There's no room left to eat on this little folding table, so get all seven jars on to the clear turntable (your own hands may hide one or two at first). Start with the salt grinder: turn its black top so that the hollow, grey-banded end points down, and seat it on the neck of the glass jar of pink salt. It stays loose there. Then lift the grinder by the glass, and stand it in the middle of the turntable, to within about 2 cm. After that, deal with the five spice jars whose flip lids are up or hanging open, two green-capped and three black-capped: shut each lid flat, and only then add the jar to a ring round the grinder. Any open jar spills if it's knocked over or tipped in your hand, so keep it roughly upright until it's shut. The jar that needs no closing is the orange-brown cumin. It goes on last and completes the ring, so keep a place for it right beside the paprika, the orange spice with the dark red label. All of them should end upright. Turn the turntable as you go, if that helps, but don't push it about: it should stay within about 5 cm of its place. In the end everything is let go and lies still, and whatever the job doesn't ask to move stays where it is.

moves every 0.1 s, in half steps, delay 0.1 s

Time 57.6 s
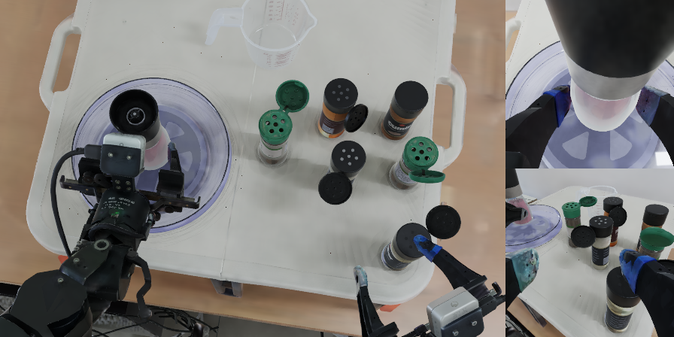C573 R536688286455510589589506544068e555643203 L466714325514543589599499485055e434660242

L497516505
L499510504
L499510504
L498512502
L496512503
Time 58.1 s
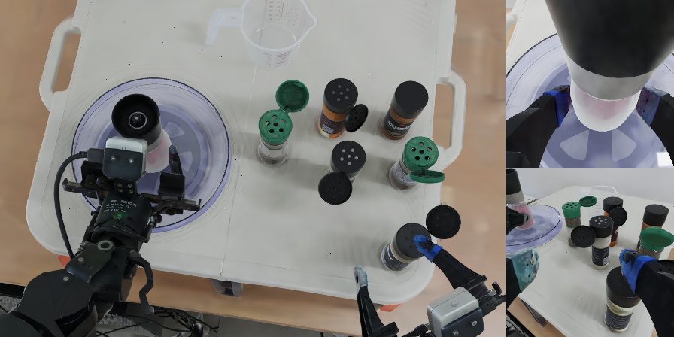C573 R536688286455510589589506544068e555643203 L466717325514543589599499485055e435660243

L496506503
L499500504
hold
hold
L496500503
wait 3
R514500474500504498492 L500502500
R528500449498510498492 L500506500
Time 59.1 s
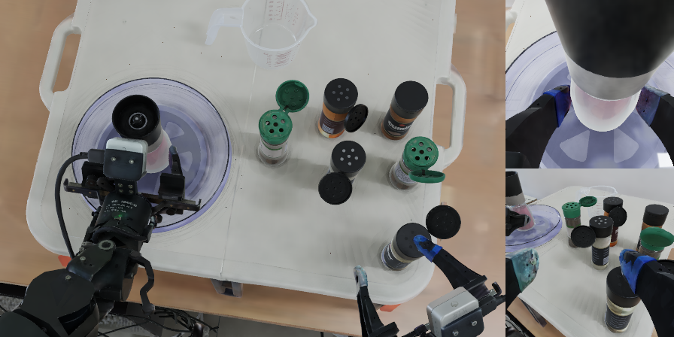C573 R537687285456509589590505544065e555643202 L465718326514543589599500485055e436661243

R531504440494510499495 L500506500
R520514460492520499500 L500506498498500500515
R515520481492532499500 L499506496498500500515
R505524495490536502500 L495492468498500500512
R500524502490536500500 L490482439
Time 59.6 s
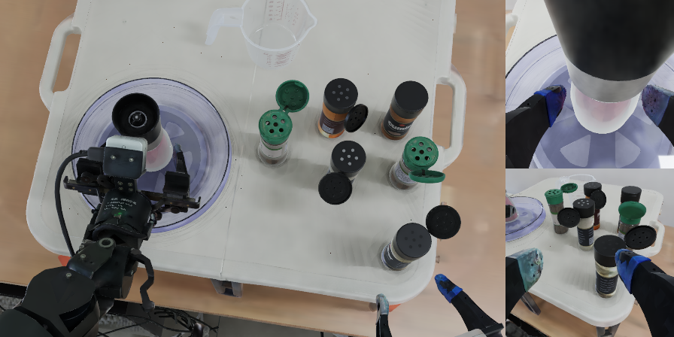C573 R542691277472515595596506528060e553640196 L466716326514541590599499485067e436660243

R499512504496522501500 L494496446494500501500
R499512504496522501500 L491498445492500501500
R503520506492528499500 L491486445
R497514505494522501500 L492492449
R497514507496524501500 L495506468
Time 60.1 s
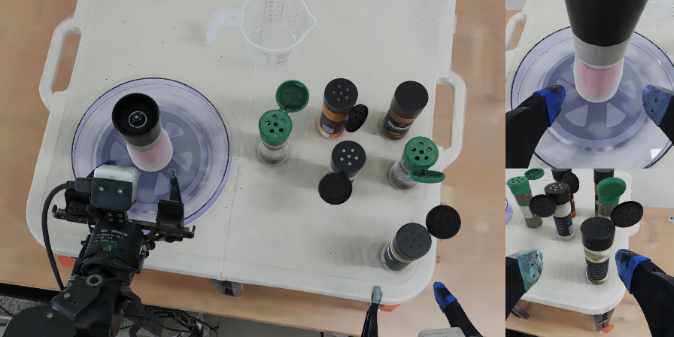C573 R542696278496522597600506503060e543643193 L464711314514541590599498486068e430658234

R500520510494532501500 L498508486
R494524511492536501500 L498508490
R494522511492536501500 L499510492
R493512509496520503500 L499510492e508500489
R493510509496518501500 L496510490e508500489
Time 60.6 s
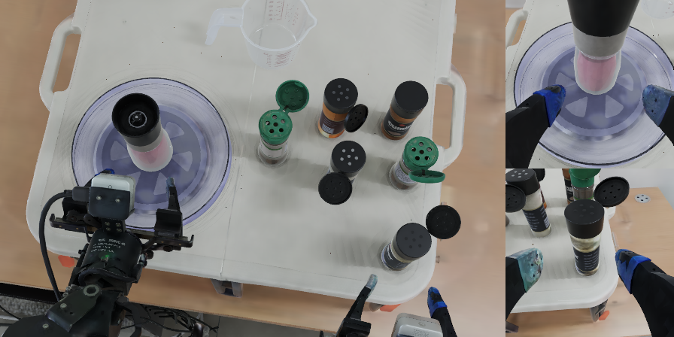C573 R543701280521528594597505477060e533647194 L464710314514541590599499485068e429657232

R499514508494522499500 L498510490
R493514509496522501500 L501506494
R497510505498512500500
R496510503496512501500
R498514502494516499500
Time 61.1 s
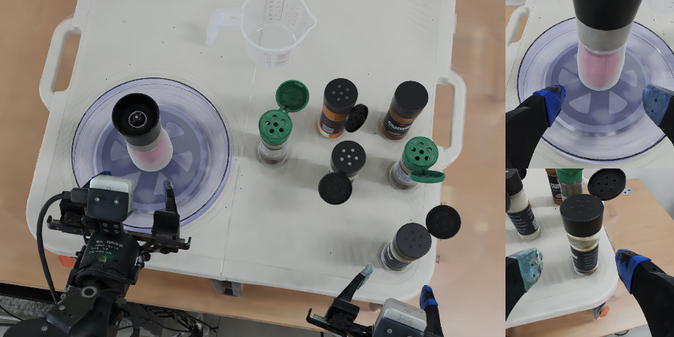C573 R543703281536531588592502462060e526651197 L463711313514543589599499485068e430657231

R495514507496518501500
R495512507496516501500e491512518
R495508505498508500500e502508512
R494502503
hold
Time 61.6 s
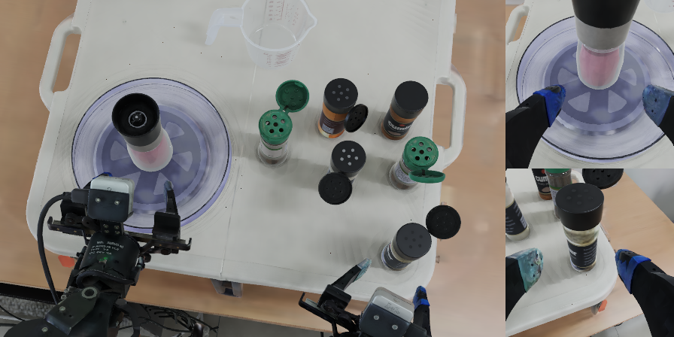C573 R542706282544533583588501452060e524653200 L463712312514543589599499485068e430657231

hold
hold
R508514515
R517528532
R521528541
R525522541
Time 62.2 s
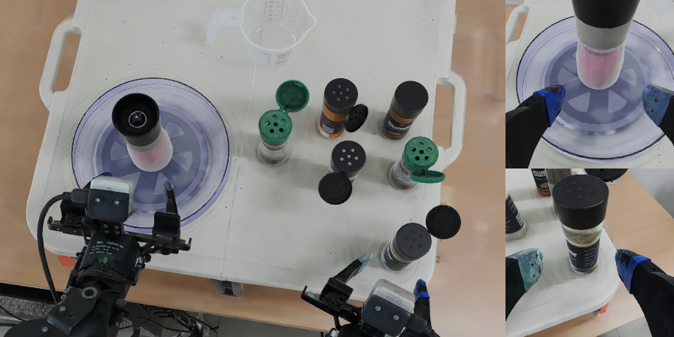C573 R544710287544534583588501453060e525655204 L463712312514543589599499485068e430657231

R524518535
R521514533
R515506520500502500460e515508520
R507500509500502500460e513502508
R498500502500498500460
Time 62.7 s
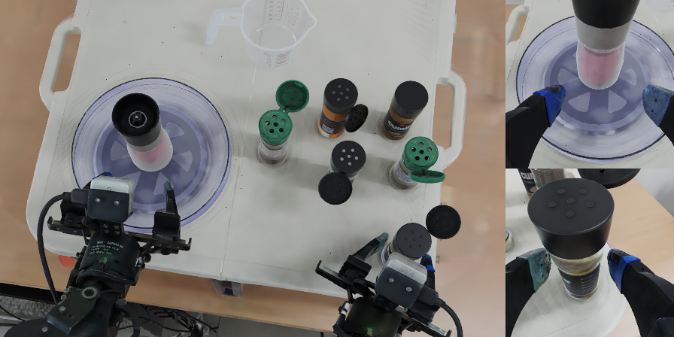C573 R548713292545534583588502452042e526659211 L463712312514543589599499485068e430657231

R498500502502500500463
R500498502502500500463
R498498502500500500463
R498494500 L502484475500506500460
R498488500 L502468449500510500460
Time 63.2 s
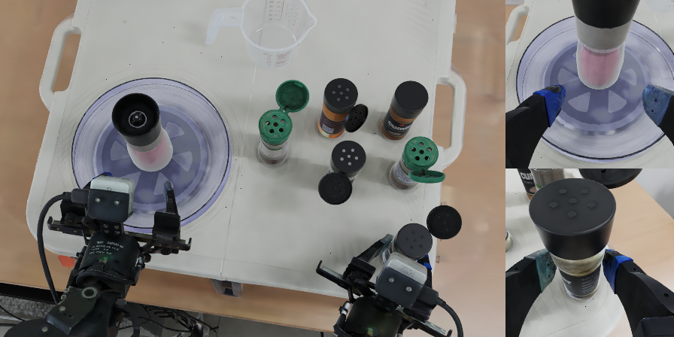C573 R548713292545534583588501452037e527659211 L464711312514543589599499485061e429657230

R500482500 L501462439500512500460
R478490477500490500490 L518460457500522500465
R454496455500478498490 L534456474502534500478e462474492
R464504461500484498490 L525468490502524498500e479486497
R471502484500478500490 L522474499502522498500
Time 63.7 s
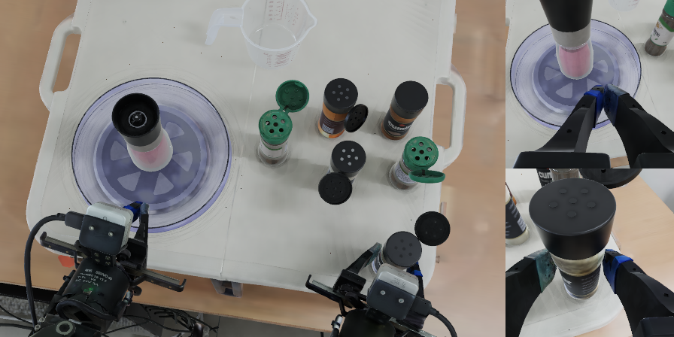C573 R542711287538534586591501459037e529656206 L468701302531542585594498466000e420650225

R466496501500468500490 L531472503500532500500
R460496504500462498490 L539462504502540500500
R460500504500460498490 L543458505504540499500
R463500508500460500490 L541462504502538500500
R465500508500462500490 L541460504502538498500
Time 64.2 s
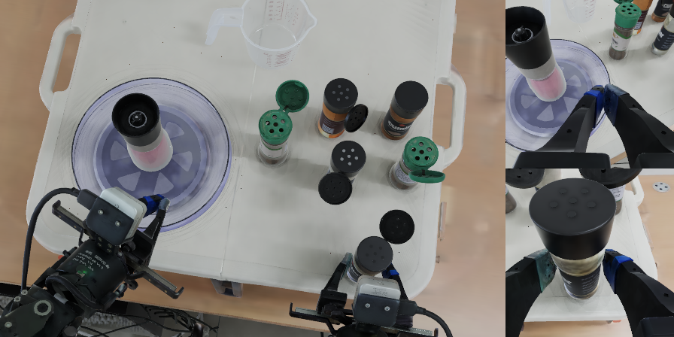C573 R533711289509535593599502490037e536655205 L477694302556543571579499439000e414648231

R463496512502462498490 L541460506502540498500
R463496512502462498490 L541462506502540500500
R463498512502462500490 L539462506502538500500
R465498512502462500490 L541462504502538498500
R465498512502460498490 L539462504502538498500
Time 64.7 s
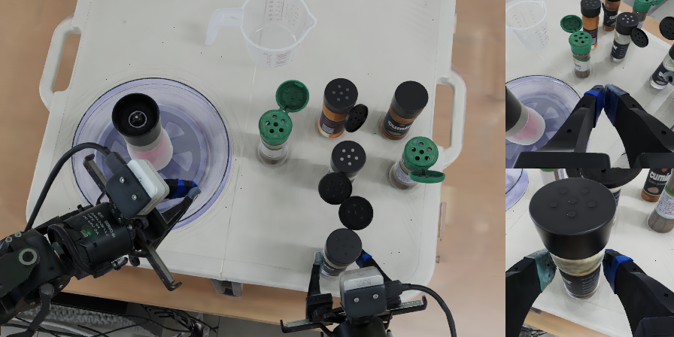C573 R524711291480534592598503520037e543654208 L486686303576542550556498417000e411647241

R465496512502462498490 L539462504502538500500
R465498512502462500490 L537464506502538500500
R463498512502462500490 L537464504502538500500
R481496511502478498490 L535468507502538500500
R497496507504494499490 L539470506502538498500
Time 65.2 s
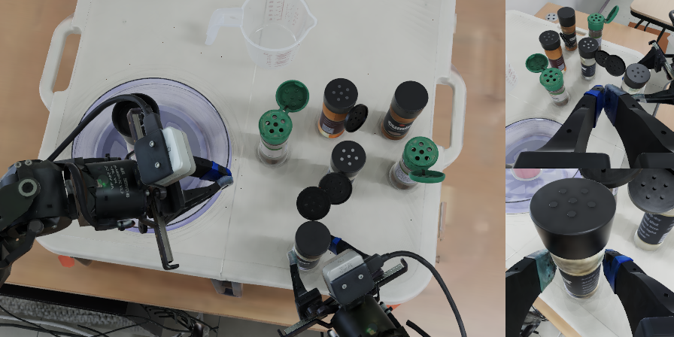C573 R516711294452534581587503550037e548654215 L496677303588542521524499403000e413647253

R500500500 L535510507502532500500
L531546505502528500500e528494560
L516572501498516500500e519492544
L500578502499506504500
L496574501
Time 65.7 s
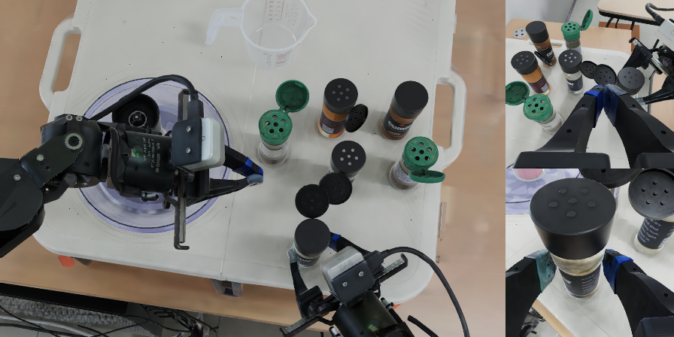C573 R516711294451533581586502551037e549654216 L503684304592540501501501400000e419647265

L501548496
L499540496e507494517
L500536498e505492521
L498540500
L499530504
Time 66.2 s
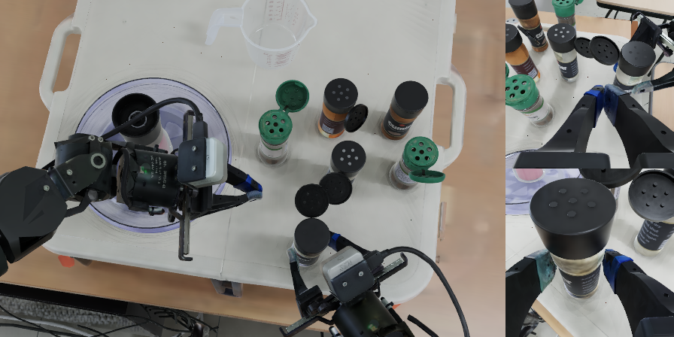C573 R515710294451533581586502551037e549654216 L503696303591541500501499400000e422648268

L502522500
L500518502e503490520
L500516502e503488522
L498516500
L496516503
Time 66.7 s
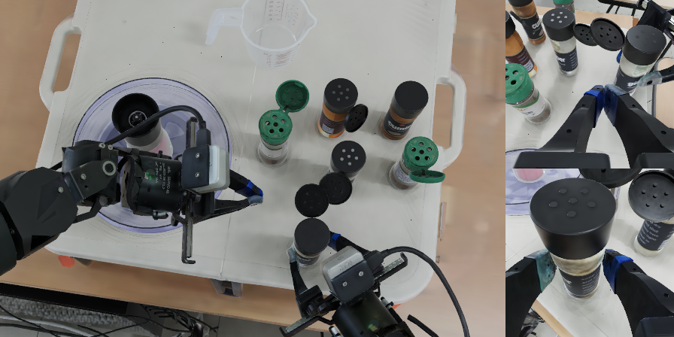C573 R515710294451533581586502551037e549654216 L503701303591541500500499400000e425648270

L498516502
L500510502
hold
hold
hold
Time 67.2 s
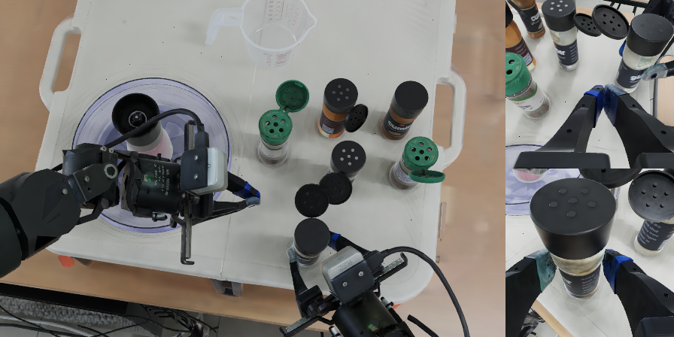C573 R515710294451533581586502551037e549654216 L502704304591541500501499400000e427649271

L528510500
L555524500
L544518495
L536508498
L541506506
L537484502
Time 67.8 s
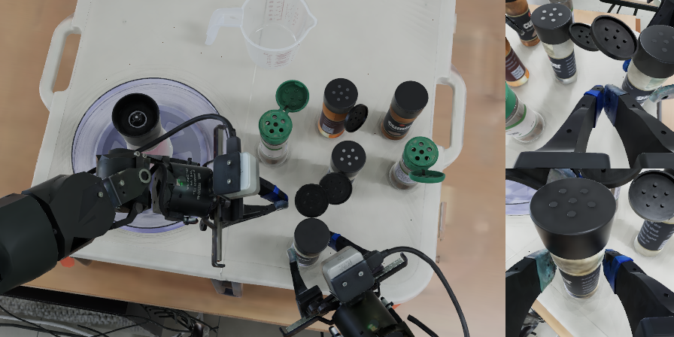C573 R515710294451533581586502551037e549654216 L512707303591541501501499400000e433651272

L519462503
L501456508
L500452510
L503450495
L500452488
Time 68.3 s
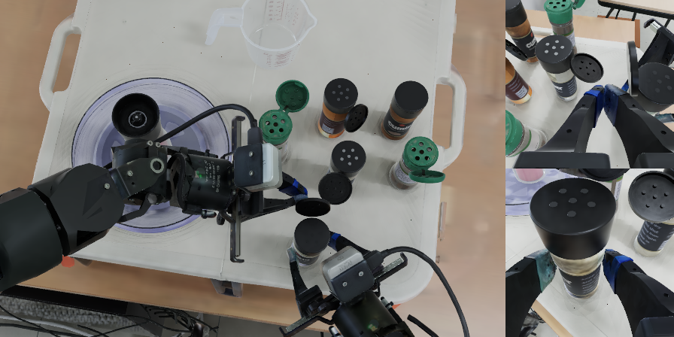C573 R515710294451532581586502551037e549654216 L516700303591542500500499400000e433650272

L500462476e469488499
L500474464e471490494
L499490454
L501498453
L503512457
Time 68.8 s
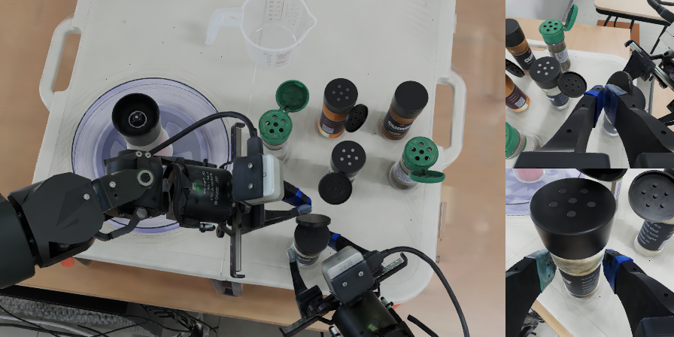C573 R515710294451533581586502551037e549654216 L516692297591541501501500400000e427649271

L508518462
L506522477
L504524487
L502516498
L498510498
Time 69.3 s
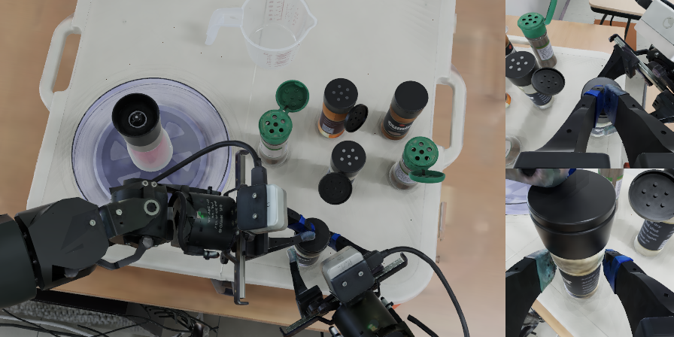C573 R516711294451533581586502551037e549654216 L518696292591540501501500400000e427650268

L497486496
L497468496
L463444498e453480487
L426432504e426460481
L442458505
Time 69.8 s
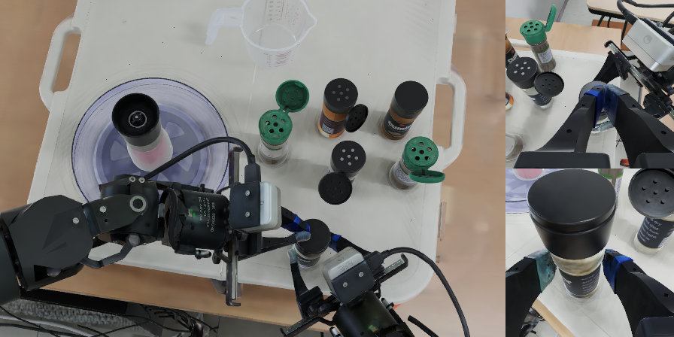C573 R516711294451533581586502551037e549654216 L511688292591541500501499400000e422648267

L482486499
L503496493
L501498496
L501500496
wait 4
R475488508500498500490 L470500505500496500500
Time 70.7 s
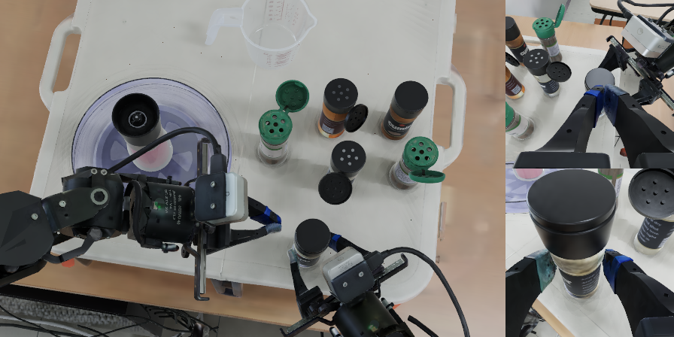C573 R516711294451533581586502551038e548655216 L508686292591541501501500400000e415644265

R450476518 L441500509500488500500
R434468520500496502490 L422502516500484502500
R459480510 L451500510500490500500
R462480514502498500490 L453498511502490500500
R452478518500498498490 L439496514502486498500
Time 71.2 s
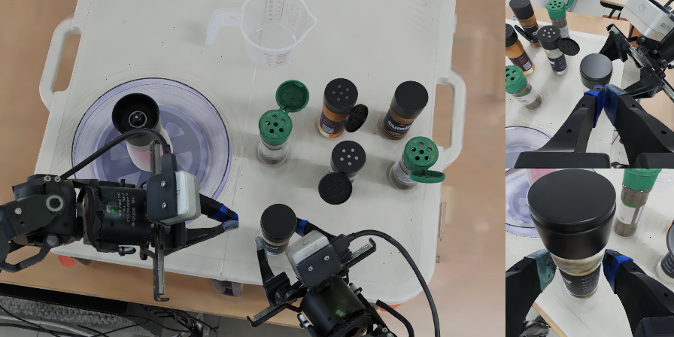C573 R505706297450534579585502553038e545656216 L496686293591540507509499400000e408638261

R435468522502496500490 L420502517500484502500
R458476517 L449502512500490502500
R460478516500498500490 L451502512502490502500
R452478518500498498490 L439498514502486500500
R437466522502496502490 L420504517501484504500
